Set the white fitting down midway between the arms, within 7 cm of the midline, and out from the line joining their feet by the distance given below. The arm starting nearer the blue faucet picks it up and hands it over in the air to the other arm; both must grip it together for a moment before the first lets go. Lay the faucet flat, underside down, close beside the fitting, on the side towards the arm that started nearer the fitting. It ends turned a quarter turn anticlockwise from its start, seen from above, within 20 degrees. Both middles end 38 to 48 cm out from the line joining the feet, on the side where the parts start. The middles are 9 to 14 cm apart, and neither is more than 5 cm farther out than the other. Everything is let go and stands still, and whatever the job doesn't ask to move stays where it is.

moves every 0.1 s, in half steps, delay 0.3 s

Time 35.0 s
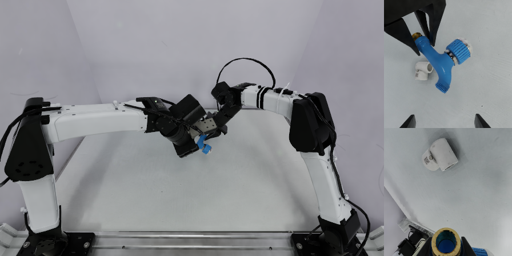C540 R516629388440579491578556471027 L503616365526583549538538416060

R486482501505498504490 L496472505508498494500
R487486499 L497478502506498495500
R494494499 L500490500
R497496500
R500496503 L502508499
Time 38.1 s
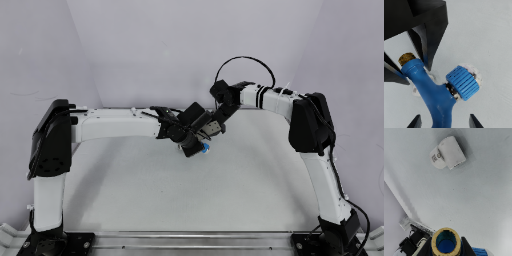C540 R514627388439579492577557473027 L509624373527580554542540419049

hold
hold
hold
hold
L501496502
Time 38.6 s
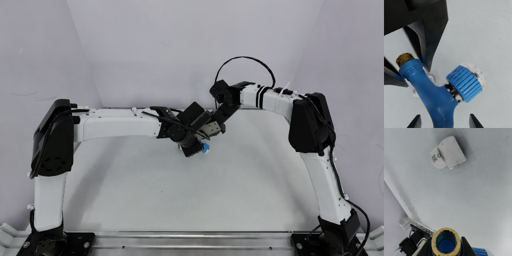C540 R514627388439579492577557473027 L509625374528581552540540418049

L501496502
L501496502
hold
L501496502
L501496502500500500460
L501496502500500500460
L501496502500500500466
L502500496497500500476
L502500496499500498476
L502500496500500500476
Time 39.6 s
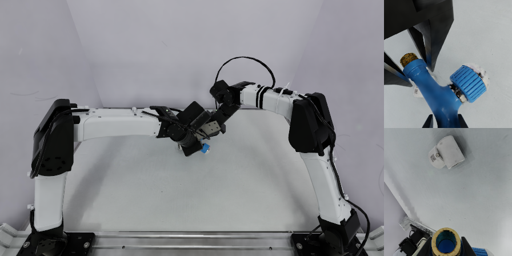C540 R514628388439579492578557472027 L509625374527580553540541418025

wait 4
R500498500500500500524
R500498500500500500524
R498498501500500500523
hold
R504504495 L498496501
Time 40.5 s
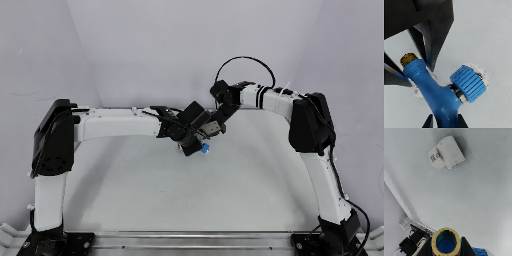C540 R514627388439579492577557473038 L509625374527580553540540418025

R505506494 L498496501
R505508494 L498496501
R504508492 L498496501
R505508494 L498496501
R510502500 L498496501
R514496509 L498496501
R522486521 L498496501
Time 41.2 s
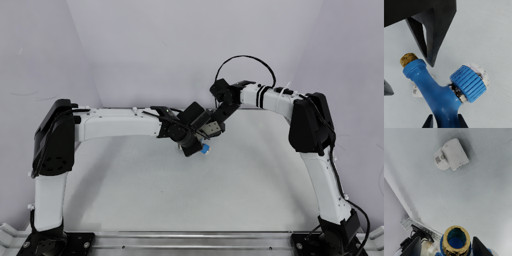C540 R513626389438578493577558473050 L509626374527581552540540418025

R528478532 L500496500
R544480540 L494496505498490497490
R553476543 L488496511495480494490
R554478530496496498500 L472496523492458489490
R551482515493494497500 L462494532491440484490
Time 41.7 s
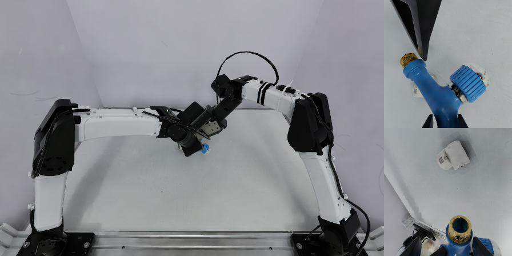C540 R515622391438579494577558473050 L509626374527581553540540418025

R539492499492492496500 L446496549493418480490
R527498493493492497500 L435504557494404477490
R517508490493494497500 L425518557496396478490
R511516492492494499500 L420524553498392477490
R508514497494496499500 L416530551504390475490
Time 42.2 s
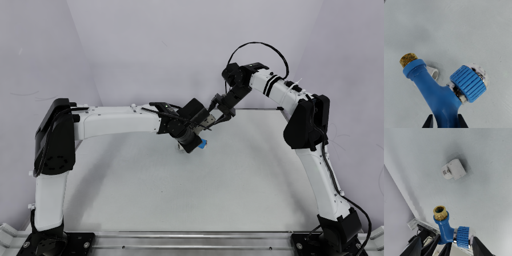C540 R524614399438579496576559473050 L505624377521581555564531430025

R504512499 L415532549510390473490
R504514502 L412544549515390472490
R504514502 L412552549520390473490
R502514503 L411572547526392474490
R502510503 L408586544531394475490
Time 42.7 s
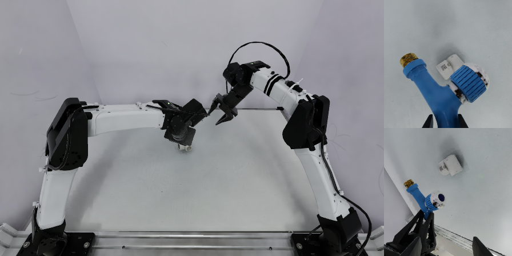C540 R525613397439579493577557472050 L493628386499580559597516481025

R501504502 L417596535529412482490
R497500500 L427600528527430486490
R497496500 L446586521521454495490
R498496501 L461570518517472500490
R498496501 L473550514512484503490
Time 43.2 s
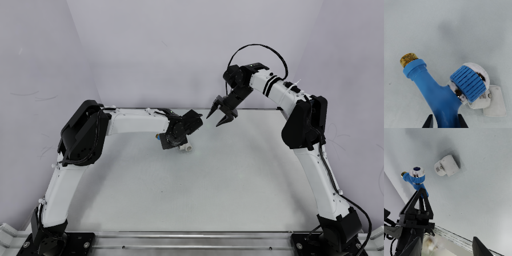C540 R526616398439579491578556472050 L481641394477576560592497539025

L477540512509490506490
L474532509507494510490
L470530507504496512490
L470526502503496515490
L470522502502496516490
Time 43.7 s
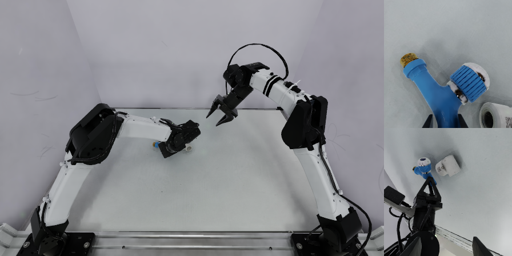C540 R525615398439579492577557473050 L479652396473574561585488552025

L470518502502496516490
L470518499500496517490
L470516499502496516490
L470514499502496516490
L473514500501498514490
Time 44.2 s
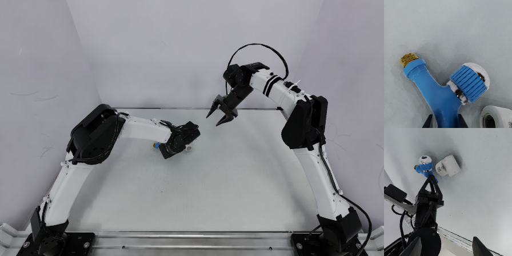C540 R525615398439579492577557473050 L479653396474574562584486552025

L477510499500498510490
L486504498499500508490
L493500497
hold
hold
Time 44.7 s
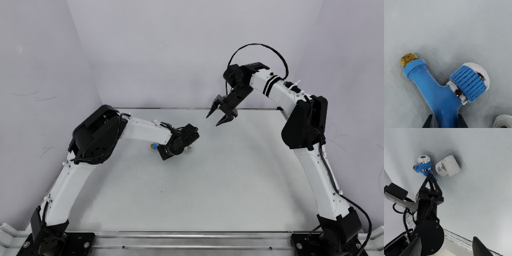C540 R525615398439579492577557473050 L475655397469572562584490553025

L502500496
hold
L503500498
L504500499
L504500499
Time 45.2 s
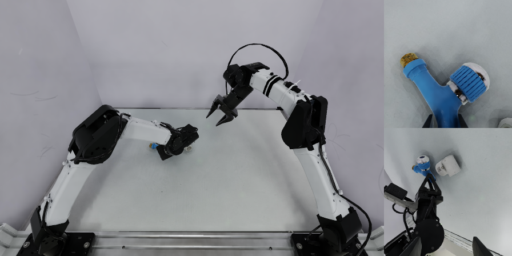C540 R525615398439579492577557473050 L474655397467571562584492554025

L504500499
L504500499
hold
L503500500500500497516
L501500502500500497516
